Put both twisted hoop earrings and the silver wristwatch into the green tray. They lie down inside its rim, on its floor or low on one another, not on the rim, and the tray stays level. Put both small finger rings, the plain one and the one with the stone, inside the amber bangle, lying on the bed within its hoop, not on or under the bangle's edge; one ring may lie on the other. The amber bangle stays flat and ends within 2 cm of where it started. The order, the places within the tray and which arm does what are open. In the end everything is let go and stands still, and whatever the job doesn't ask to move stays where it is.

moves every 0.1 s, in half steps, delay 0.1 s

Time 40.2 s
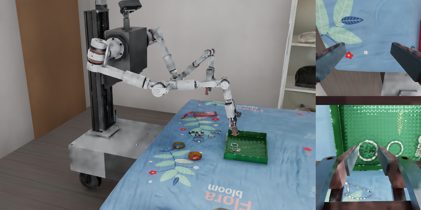C520 R618709688526597499469507405038e509638692 L599699843496600504463502407079e545677870 E474550

R500532500
R497524500
R499514501
R500508500500500500515
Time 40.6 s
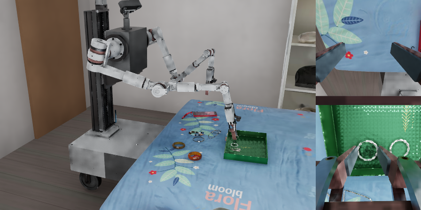C520 R618715688526597499469507405038e509639692 L599699843496600504463502407079e545677870 E474550

R500504500500500500515
R500500500500500500511
hold
hold
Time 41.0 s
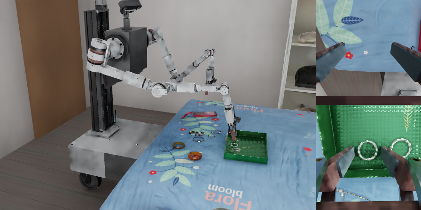C520 R617716688525597499469507405051e509639692 L599699843496600504463502407079e545677870 E474550

hold
R500480500
R500458500
R483446501501514501475
R463442502503526503475
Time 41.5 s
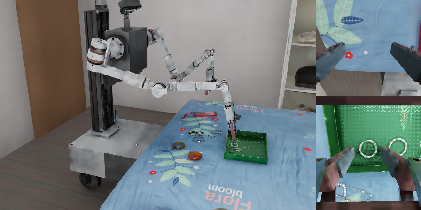C520 R616710689524597499467507406047e508640692 L599699843496600504463502407079e545677870 E474550

R427470507506550505483
R393494509509572508500
R382504509510576509500
R380502511510578509500
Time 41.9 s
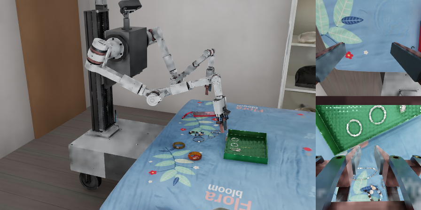C520 R597704689517598495429509430026e501653695 L599699843496600504463502407079e545677870 E474550

R380504511510578509500
R382506512512576511500
R407522511509560508500
R433538509507544504500
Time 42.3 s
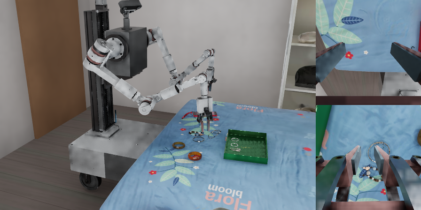C520 R572706691507600495402506482026e491665701 L599699843496600504463502407079e545677870 E474550

R462532506504522504500e470526495
R489522501e486512479
R497510495
hold
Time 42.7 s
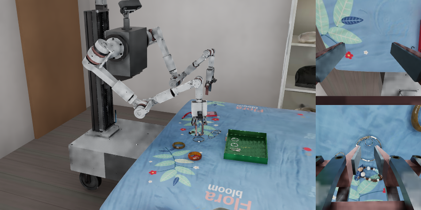C520 R566711692505600497400505496026e485670702 L599699843496600504463502407079e545677870 E474550

hold
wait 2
R500514500501502499500
R500530497
R499534499
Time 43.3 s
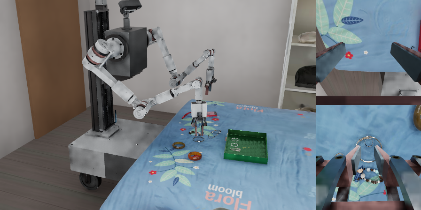C520 R566713692505600497400505497026e484671702 L599699843496600504463502407079e545677870 E474550

R499534499
R499524499e489508485
R499512499e492506482
R500506492
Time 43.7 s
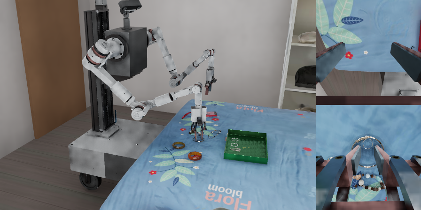C520 R565719692505600498400505497026e482673701 L599699843496600504463502407079e545677870 E474550

R500504492
R500506494500500500486
R500506497500500500486
R500502500500500500491
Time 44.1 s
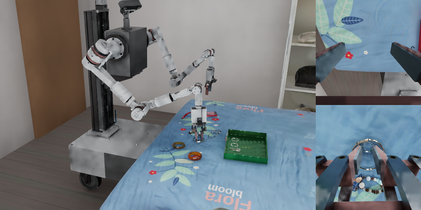C520 R566720691505600498400505497020e481673699 L599699843496600504463502407079e545677870 E474550

R500502500500500500494
R499502499500500500494
R500500500500500500494
R500482497500500500504
R497464495
R492448464
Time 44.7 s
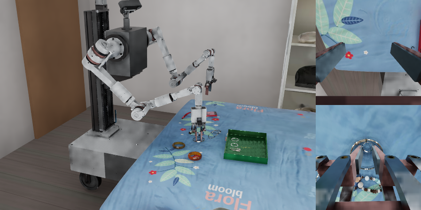C520 R565719690505600498400504497019e482673698 L599699843496600504462502407079e545677870 E474550

R491436435
R486460404501500501500
R480486385
R476496377500502503500
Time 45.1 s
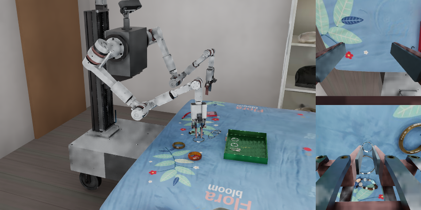C520 R563709675505600499400504497019e484670689 L599699843496600504463502407079e545677870 E474550

R475498378
R477498382501500501500
R475500384502500504500
R481504410
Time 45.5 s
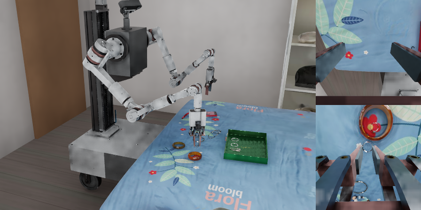C520 R557709649502600499400502496019e482668674 L599699843496600504463502407079e545677870 E474550

R488508438
R494508471
R498506490
hold
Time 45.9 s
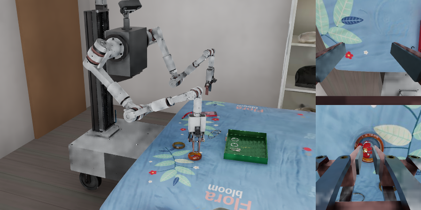C520 R555710638501600499400501497019e480666667 L599699843496600504463502407079e545677870 E474550

hold
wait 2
R494510500501498501500
R489520501501496501500
R493530499
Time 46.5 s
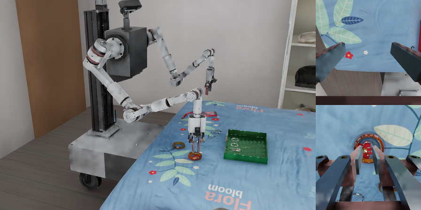C520 R554712638501600500400501496019e480666667 L599699843496600504463502407079e545677870 E474550

R496536499
R497528500
R499518501
R500508500500500500514
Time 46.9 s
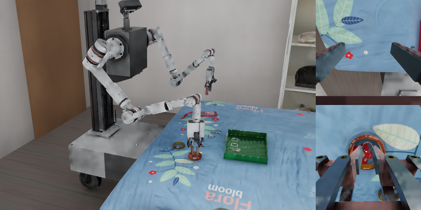C520 R554718638501600500400501495019e478668668 L599699843496600504463502407079e545677870 E474550

R500504500500500500507
hold
hold
hold
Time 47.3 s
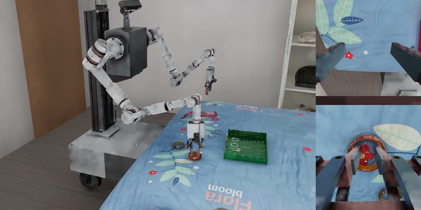C520 R554719637501600500400501495027e478668668 L599699843496600504463502407079e545677870 E474550

hold
R500484500
R500468500
R501432499
R501398499
R500396508500500497540
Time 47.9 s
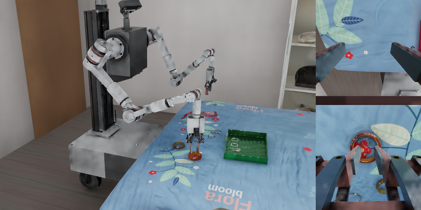C520 R553709638500600501400500495026e480666667 L599699843496600504463502407079e545677870 E474550

R500406518500500497540
R493440534500500500533
R491468546499500499515
R492488533499500499505
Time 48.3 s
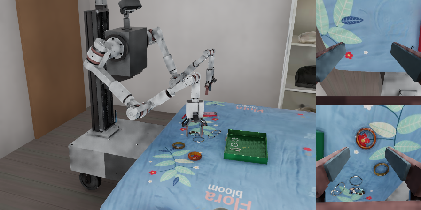C520 R552692643501600501400501495067e484661666 L599699843496600504463502407079e545677870 E474550

R497498519
R498500509
hold
hold
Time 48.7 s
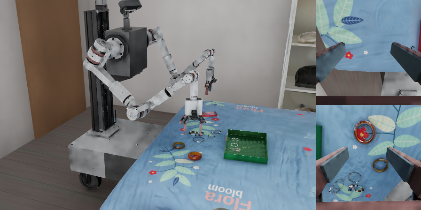C520 R551691647501600500400501495069e484663668 L599699843496600504463502407079e545677870 E474550

hold
hold
hold
hold
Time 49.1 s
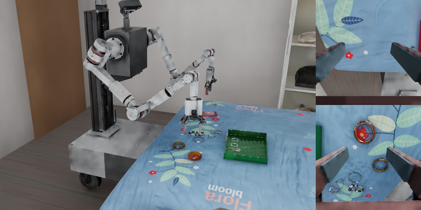C520 R551691647501600500400501495069e484663668 L599699843496600504463502407079e545677870 E474550

hold
hold
hold
hold
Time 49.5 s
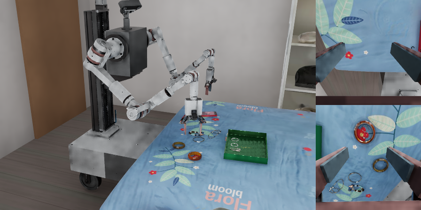C520 R551691647501600500400501495069e484663668 L599699843496600504463502407079e545677870 E474550

hold
hold
hold
hold
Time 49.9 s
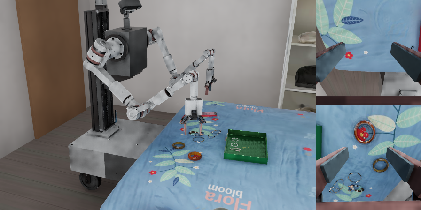C520 R551691647501600500400501495069e484663668 L599699843496600504463502407079e545677870 E474550

done
